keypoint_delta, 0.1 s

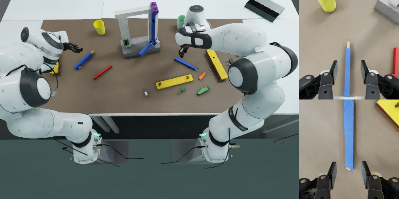R 224 940 742, 0 100 0, -55 0 -84, 44. L -457 888 745, 32 82 46, 82 0 -57, 45. Camera 1034, 0 92 40, 100 0 0

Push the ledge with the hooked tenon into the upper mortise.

R500515499503500504498500496 L500499514506498495500499503
